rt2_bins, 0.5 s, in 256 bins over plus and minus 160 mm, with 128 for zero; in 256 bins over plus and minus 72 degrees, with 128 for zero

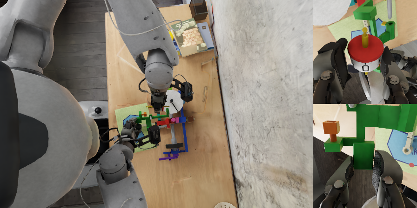R 230 57 165, 24 65 -72, 2 -74 -67, 26. L 330 103 218, -4 -32 -95, -16 -93 32, 40. Camera 310 -26 949, 2 19 -98, 99 -10 0

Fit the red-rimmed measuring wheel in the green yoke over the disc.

0 128 128 128 128 128 128 255 128 112 114 128 128 128 255
